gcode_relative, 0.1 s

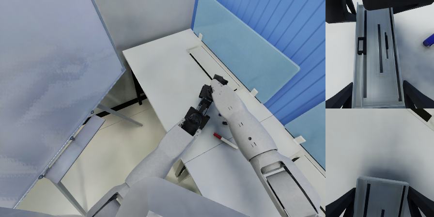R 694 27 66, 38 5 -93, -1 -100 -6, 64. L 572 47 61, 73 -12 -67, -22 -97 -6, 60. Base. Head 22 60. Camera 132 80 817, 46 18 -87, 37 -93 0

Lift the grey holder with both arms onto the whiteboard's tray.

T1 G91 G1 X-4.0 Y11.3 Z5.4 A0.9 B-0.2 C1.6 S22.5
T2 G91 G1 X-4.4 Y7.9 Z5.0 A0.9 B-0.3 C1.6 S19.6
